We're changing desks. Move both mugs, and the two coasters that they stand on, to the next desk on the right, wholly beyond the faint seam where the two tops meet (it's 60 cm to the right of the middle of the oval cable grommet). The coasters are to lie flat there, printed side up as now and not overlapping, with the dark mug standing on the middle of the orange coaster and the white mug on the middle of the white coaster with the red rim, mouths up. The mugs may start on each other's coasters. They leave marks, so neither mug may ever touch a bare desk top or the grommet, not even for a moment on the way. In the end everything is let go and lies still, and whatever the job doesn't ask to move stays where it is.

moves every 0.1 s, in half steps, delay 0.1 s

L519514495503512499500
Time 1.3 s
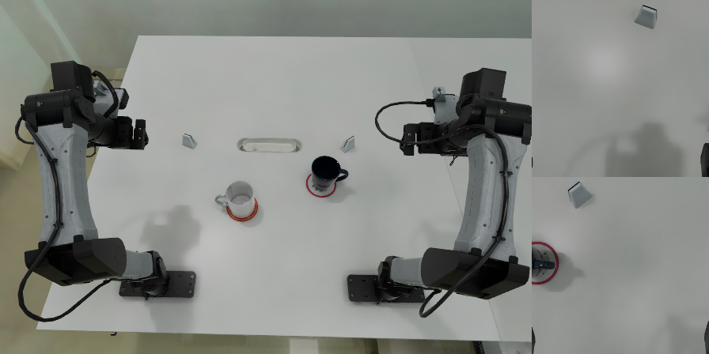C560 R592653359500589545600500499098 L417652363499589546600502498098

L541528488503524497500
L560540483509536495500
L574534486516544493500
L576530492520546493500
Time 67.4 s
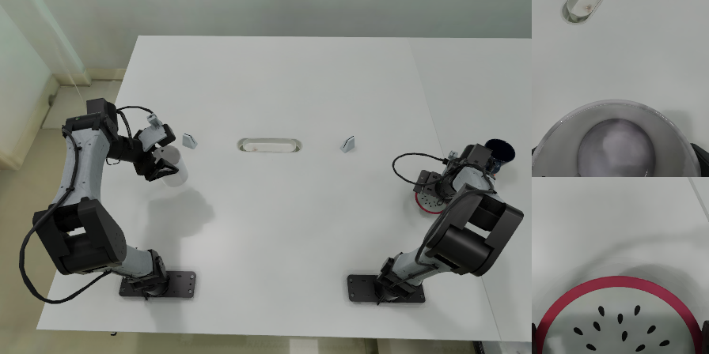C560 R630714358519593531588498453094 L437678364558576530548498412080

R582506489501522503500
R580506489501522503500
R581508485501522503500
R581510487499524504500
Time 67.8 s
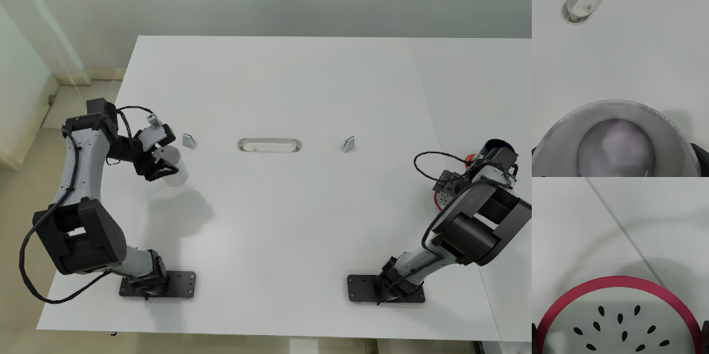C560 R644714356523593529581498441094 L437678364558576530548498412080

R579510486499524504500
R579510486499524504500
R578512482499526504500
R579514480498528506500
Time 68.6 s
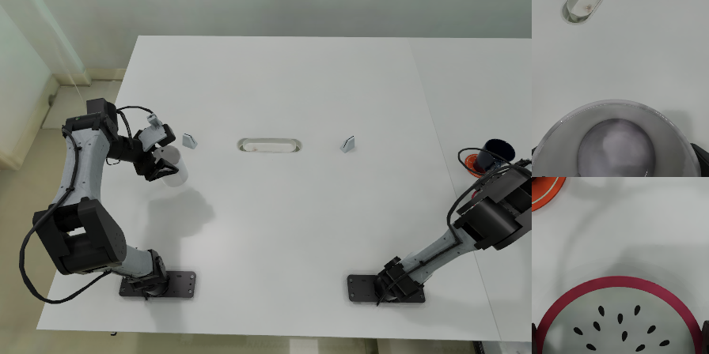C560 R672713353530592524563500422094 L437678364558576530548498412080

R568530475496528505500
R540546479495520507500
R521558485495514507500
R506560490496508505500
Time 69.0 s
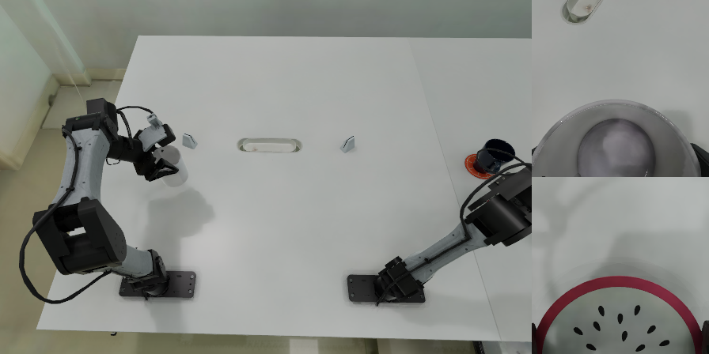C560 R682715350532593520554500416094 L437678364558576530548498412080

R504558495497506501500
R502556494
R501556492
R500548494
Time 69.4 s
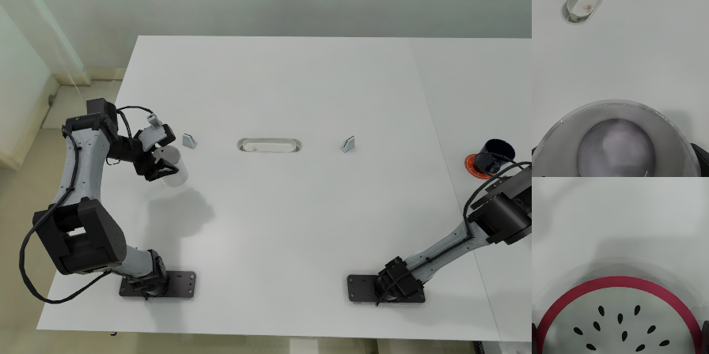C560 R682720350532593519552500415094 L437678364558576530548498412080

R500538494
R498532493497504503514
R497530492497504503505
R495530491497504503500
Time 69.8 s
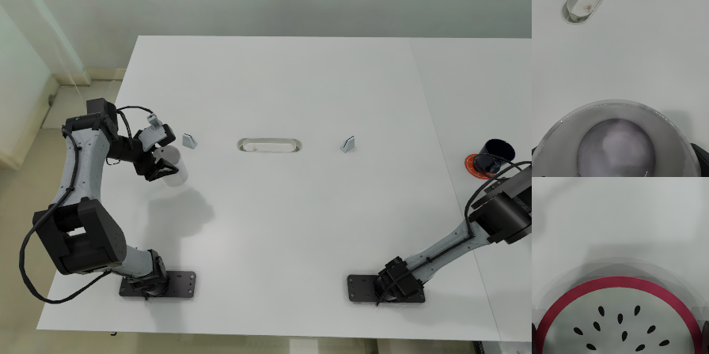C560 R683721351532593520552500415096 L437678364558576530548498412080

R495528491496502505500
R497520492
R500508496
R504482500
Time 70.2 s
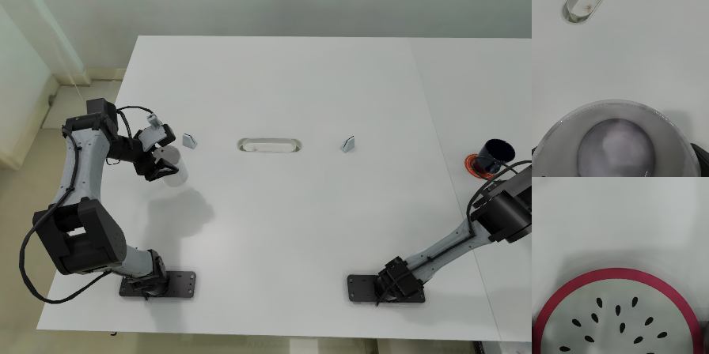C560 R682725350531593518551500414098 L437678364558576530548498412080

R508462501
R503442499
R497424497
R476426484
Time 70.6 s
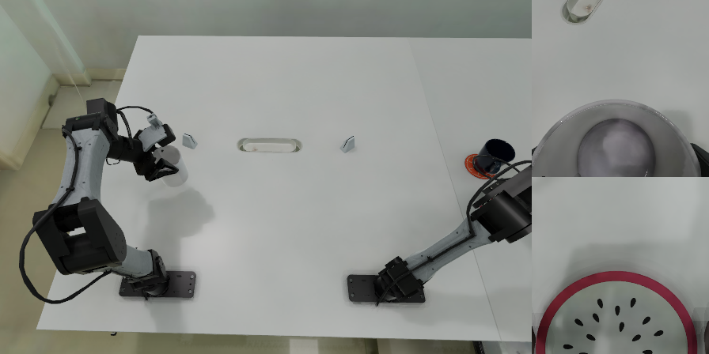C560 R683723350530594517551499414098 L437678364558576530548498412080

R460420476
R462426476
R466442478
R472462483
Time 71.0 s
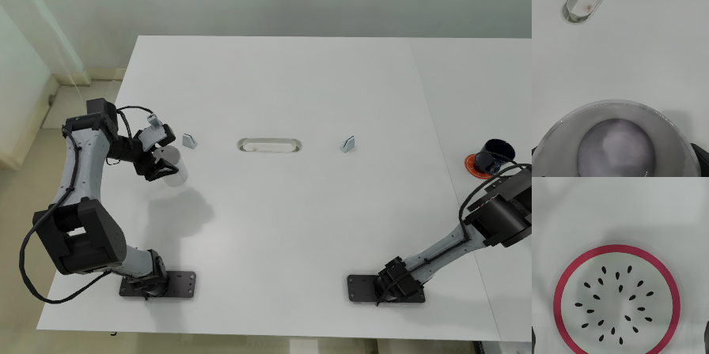C560 R679715348531594518551499414098 L437678364558576530548498412080

R474472483
R475470486
R479464487
R483462489
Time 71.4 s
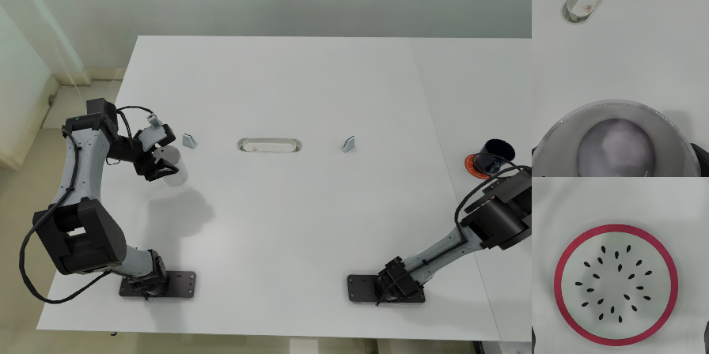C560 R676714346529594517551499414098 L437678364558576530548498412080

R486466492
R490470494
R491472494
R491474494
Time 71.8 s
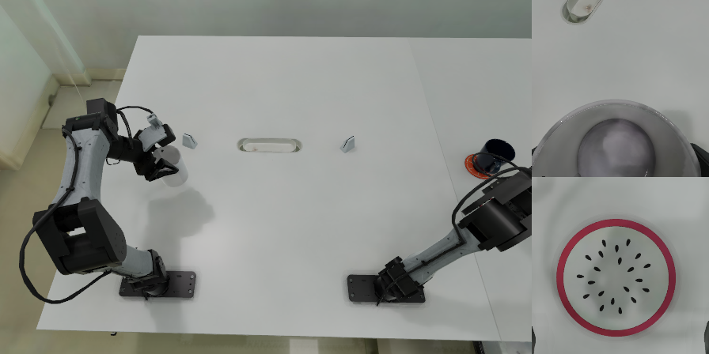C560 R675713345530594517551499414098 L437678364558576530548498412080

R491474494
R493474495
R495474496
R496484499
R498494499
